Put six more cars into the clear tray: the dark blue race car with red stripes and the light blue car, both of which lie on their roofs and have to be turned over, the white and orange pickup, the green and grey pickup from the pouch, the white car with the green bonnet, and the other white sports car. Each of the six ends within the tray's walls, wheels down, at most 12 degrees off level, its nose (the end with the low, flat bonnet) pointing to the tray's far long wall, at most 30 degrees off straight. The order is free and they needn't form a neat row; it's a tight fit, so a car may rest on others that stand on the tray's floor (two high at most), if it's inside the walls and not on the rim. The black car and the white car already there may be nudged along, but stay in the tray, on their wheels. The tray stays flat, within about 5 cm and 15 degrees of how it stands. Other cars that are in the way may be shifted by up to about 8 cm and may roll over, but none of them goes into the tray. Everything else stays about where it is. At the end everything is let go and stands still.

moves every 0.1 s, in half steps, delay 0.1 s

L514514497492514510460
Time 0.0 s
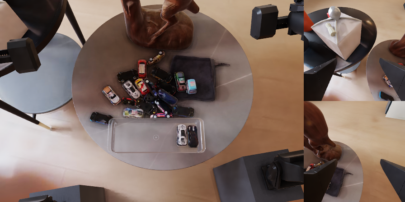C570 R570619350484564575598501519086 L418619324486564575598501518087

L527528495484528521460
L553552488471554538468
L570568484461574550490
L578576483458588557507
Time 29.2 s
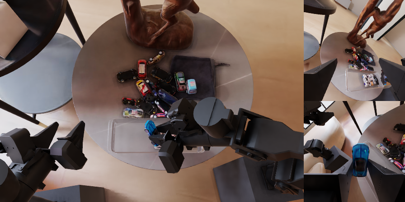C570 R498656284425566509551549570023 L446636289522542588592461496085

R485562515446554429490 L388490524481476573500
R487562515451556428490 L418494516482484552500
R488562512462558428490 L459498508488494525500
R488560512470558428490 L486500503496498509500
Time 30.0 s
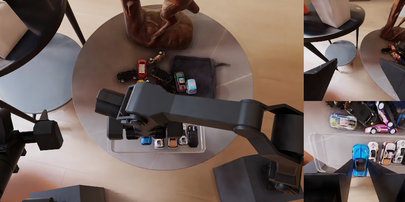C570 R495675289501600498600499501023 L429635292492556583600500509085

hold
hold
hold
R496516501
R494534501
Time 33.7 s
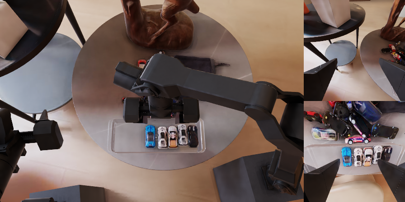C570 R511671301504598481600495497076 L429635292492556583600500509085

R587522581463514507500
R565522561471512508500
R547516542479510508500
R520506519491504504500
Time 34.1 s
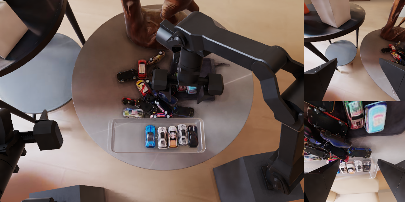C570 R524674313496592461599500489076 L429635292492556583600500509085

R505502505
hold
hold
hold
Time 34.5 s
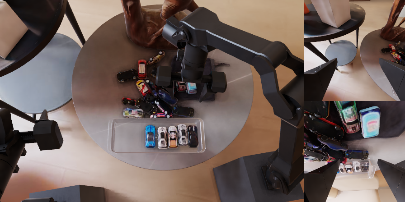C570 R525674314495592460599500488076 L429635292492556583600500509085

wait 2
R500514492
R499528484
R497542476498498500500
R495548474
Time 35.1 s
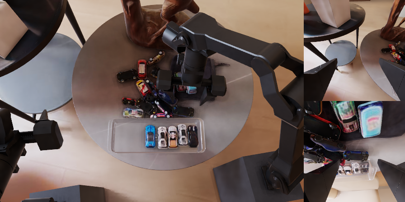C570 R525679312495591460599500489076 L429635292492556583600500509085

R497538482
R498526488
R499510496500500500460
R502504498500500500460
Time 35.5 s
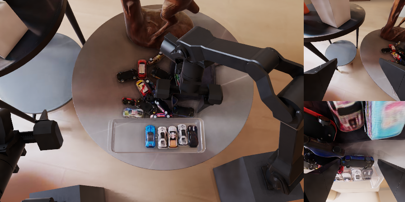C570 R524685309495591460599500489063 L429635292492556583600500509085

R500502498500500500460
R500502498500500500460
R500500500500500500460
R502500500500500500460
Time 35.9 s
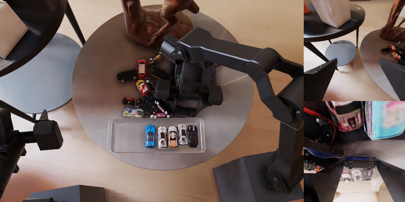C570 R524685309495591460599500489059 L429635292492556583600500509085

hold
R500484498
R500468500
R500438500
R499418496503496504490
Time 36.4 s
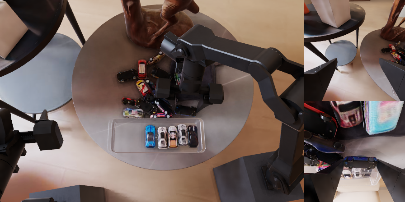C570 R524679309495591460599500489059 L429635292492556583600500509085

R493426487516478519490 L522500496505508495460
R486444480527460534490 L543502490510518490460
R481462473539442545490 L576508481517532480475
R478468470549434552490 L599506475523544473500
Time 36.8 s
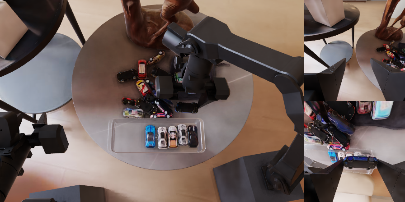C570 R522667305485595472597519514059 L437636291506551586600494497035

R477468468555430553490 L610506471523552469510
R475468468559430550490 L610508471521554470500
R477468466560430547490 L612506468518554468500
R477468466562432547490 L612506468516554466500
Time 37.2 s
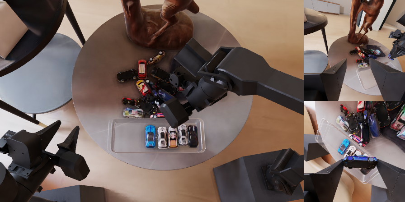C570 R517661298458591494566534567059 L460637285547531583588476459045

R477466466566436544490 L610504469512554467500
R477466464570438544490 L612506466510556469500
R477466464573442541490 L608506467508554470500
R477468466573444541490 L608508467506552470500
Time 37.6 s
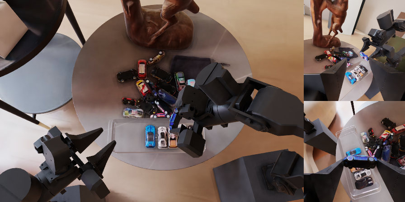C570 R513654291431572508520508598059 L482638279579512561560463429045

R477464466575448542490 L585506473504540477500
R479464465578454544490 L561504478503528483500
R480466461580460544490 L529500490502512491500
R481464463580464544490 L509500496
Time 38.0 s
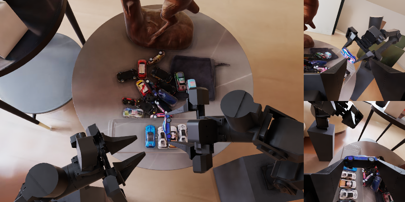C570 R508648284410542511491457590059 L495639274591500542539459418045

R481464463582470545490
R481464465582476547490
R486472470563484539490
R490478480546490528490
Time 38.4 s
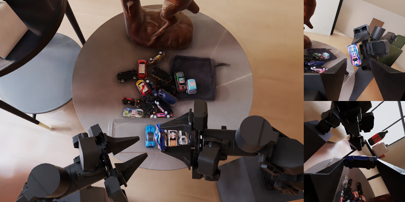C570 R504641277400506506498415553059 L495640275590501543539458418045

R496490489521496514490
R499498496507498505490
hold
hold
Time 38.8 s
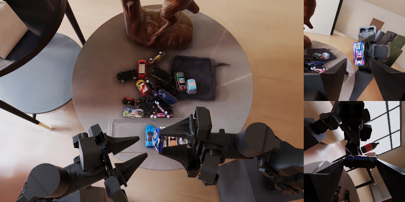C570 R503640276400500504502411545059 L495640275590501543539458418045

hold
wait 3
L513500504500502500500
L526500507
L539496513500504498500
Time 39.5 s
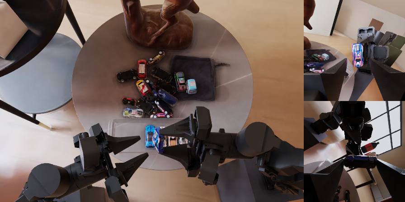C570 R503640276400500504502411545059 L498639275591501542538458417045

L546500518
L535498514
L522498508
L509500506500500500460
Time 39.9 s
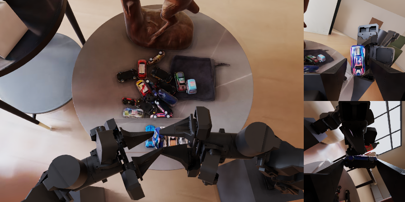C570 R503640276400500504502411545059 L504640278591502541538458418045

L504498501502500500460
L502500500502500500469
L502500500500502500476
L500500500500502500476
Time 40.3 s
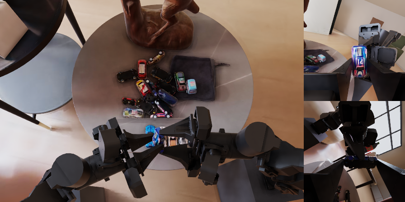C570 R503640276400500504502411545059 L505641279591502541538458418024

L500496500500500500477
hold
hold
hold
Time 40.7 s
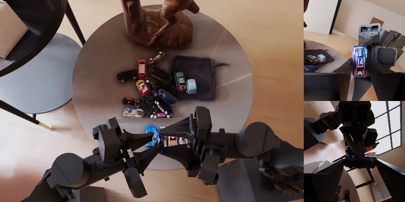C570 R503640276400500504502411545059 L505640279591502541538458418024

hold
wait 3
R500500500500500500522
R500500500500500500522
R502500500500500500521
